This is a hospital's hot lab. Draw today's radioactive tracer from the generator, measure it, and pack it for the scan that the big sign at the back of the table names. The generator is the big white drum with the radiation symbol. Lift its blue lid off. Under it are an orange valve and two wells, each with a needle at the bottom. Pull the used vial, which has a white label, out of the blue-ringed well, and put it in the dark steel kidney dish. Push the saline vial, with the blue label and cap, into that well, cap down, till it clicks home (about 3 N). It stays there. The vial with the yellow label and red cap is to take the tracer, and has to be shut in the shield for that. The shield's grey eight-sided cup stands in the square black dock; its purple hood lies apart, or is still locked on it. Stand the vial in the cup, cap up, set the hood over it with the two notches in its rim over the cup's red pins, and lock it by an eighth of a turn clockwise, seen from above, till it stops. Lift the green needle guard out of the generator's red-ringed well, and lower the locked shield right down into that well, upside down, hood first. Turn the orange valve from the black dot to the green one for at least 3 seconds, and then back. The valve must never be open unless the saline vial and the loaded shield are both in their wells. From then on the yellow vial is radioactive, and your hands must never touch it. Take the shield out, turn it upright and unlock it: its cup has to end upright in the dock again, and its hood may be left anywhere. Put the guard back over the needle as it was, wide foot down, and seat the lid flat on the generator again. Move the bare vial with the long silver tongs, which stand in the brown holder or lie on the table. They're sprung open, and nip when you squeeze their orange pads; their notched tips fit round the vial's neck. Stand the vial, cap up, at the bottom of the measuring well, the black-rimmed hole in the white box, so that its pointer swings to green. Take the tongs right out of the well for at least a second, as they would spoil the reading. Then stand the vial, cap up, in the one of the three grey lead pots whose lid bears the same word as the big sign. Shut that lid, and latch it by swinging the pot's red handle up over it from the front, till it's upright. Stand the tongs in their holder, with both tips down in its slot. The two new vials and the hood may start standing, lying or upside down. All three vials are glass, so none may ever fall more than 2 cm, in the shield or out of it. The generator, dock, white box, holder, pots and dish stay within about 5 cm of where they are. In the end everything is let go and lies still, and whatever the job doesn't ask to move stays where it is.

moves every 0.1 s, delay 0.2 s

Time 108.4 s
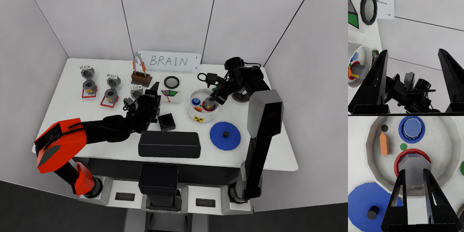C561 R552692381454587517535500594019 L491658369522525594493404527062

R498498500
R498499499
hold
hold
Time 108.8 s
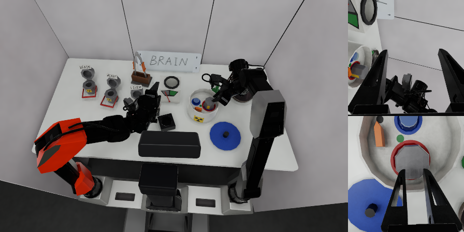C561 R553693381454587518536500593019 L491658369522525594493404527062

hold
hold
hold
R500500500500500500540
R500500500500500500540
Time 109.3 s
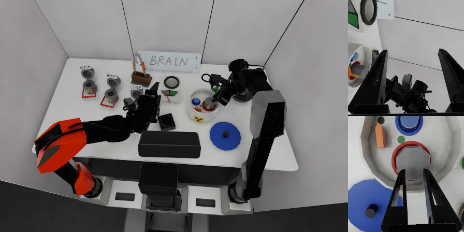C561 R553692381454587518535500594019 L491658369522525594493404527062

R500500500500500500539
R500500500500500500520
R500500500500500500508
hold
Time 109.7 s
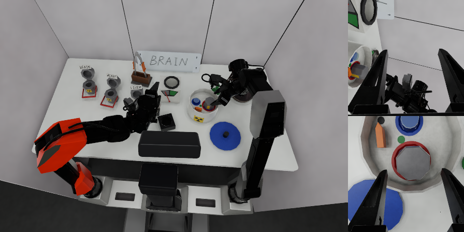C561 R553692381453587518535500594067 L491658369522525594493404527062

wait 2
R494513503500499500500
R488527505500497500500
R487529502499497500500
R490526500
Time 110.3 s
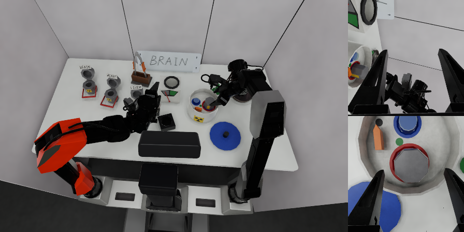C561 R552694382453586519534498594071 L491658369522525594493404527062

R496515500
R499506500
R500502500
hold
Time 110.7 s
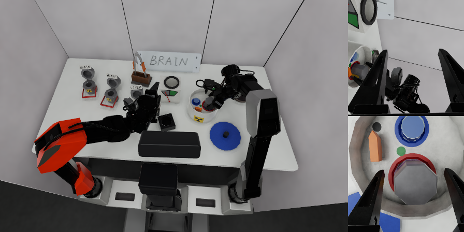C561 R548702383453586517532499595071 L491658369522525594493404527062

hold
R501501500500500500460
R501501500500500500460
R501501500500500500460
R501500500500500500460
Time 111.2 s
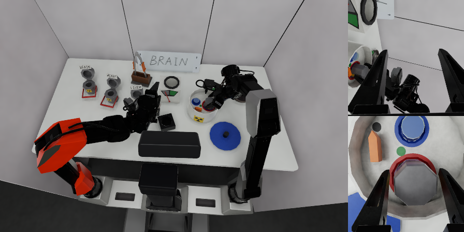C561 R548702383453586517532499595053 L491658369522525594493404527062

R500500500500500500460
R500500500500500500460
R500486500501500500490 L494506507497507502500
R500473500502500500490 L488512514495515503500
